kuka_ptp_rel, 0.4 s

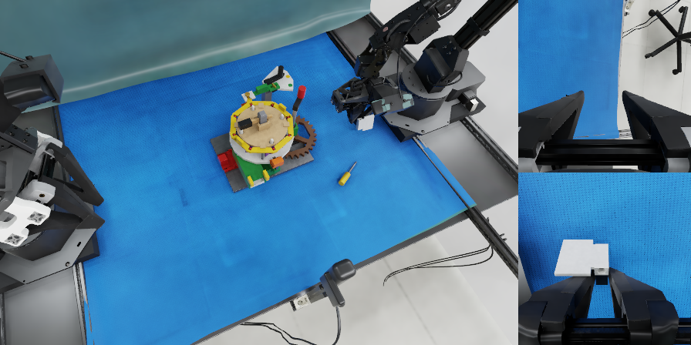R joints -13 -16 65 13 42 -107, 8 -297 37, -15 0 -99, 10 100 -2, 11. L joints -32 -46 36 -3 63 -42, -138 268 298, -34 -48 -81, -90 -7 42, 37. Camera -331 135 646, 42 -20 -89, -39 -92 2

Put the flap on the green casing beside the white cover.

R: PTP_REL {A1 -0.01, A2 0.17, A3 -0.02, A4 0.04, A5 -0.16, A6 -0.07}
R: GRIP(0.0)
L: GRIP(38.2)
